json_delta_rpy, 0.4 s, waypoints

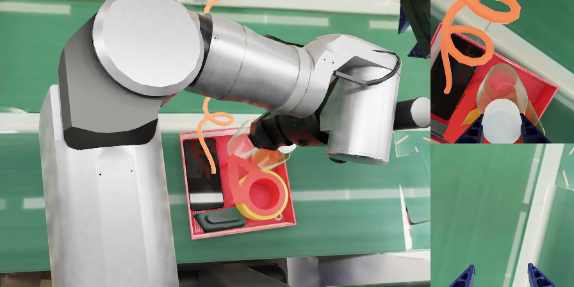R 465 -257 276, 10 -36 -93, -97 -26 0, 46. L 323 13 202, 23 16 -96, 58 -82 0, 32. Camera 146 200 833, 22 -15 -96, -4 -99 14

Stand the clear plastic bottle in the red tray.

{"right": {"position": {"x": -0.2, "y": 0.2, "z": -0.4}, "rotation": {"roll": 0.0, "pitch": 0.1, "yaw": 0.1}}, "left": {"position": {"x": -1.0, "y": -0.1, "z": -2.2}, "rotation": {"roll": -0.3, "pitch": 0.3, "yaw": -0.1}, "grip": 0.45}}
